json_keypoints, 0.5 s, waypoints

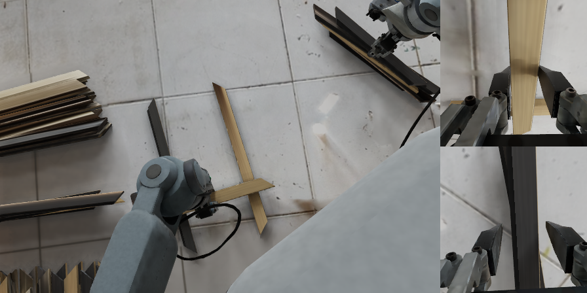R 304 -523 71, 17 3 -99, 16 -99 0, 46. L 257 -41 31, -9 -24 -97, 94 -34 0, 26. Camera 113 50 1188, 19 -14 -97, -60 -80 0
{"right": {"points": [283.9, -526.9, 189.3, 299.1, -491.0, 71.2, 309.5, -555.7, 71.0]}, "left": {"points": [266.9, -11.7, 146.5, 278.4, -48.5, 30.6, 235.0, -32.8, 30.5]}}

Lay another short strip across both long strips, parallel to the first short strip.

{"right": {"points": [283.7, -527.8, 188.2, 302.4, -514.4, 70.0, 305.6, -534.1, 70.0]}, "left": {"points": [267.2, -11.2, 145.3, 288.9, -52.2, 29.4, 224.2, -28.7, 29.4]}}
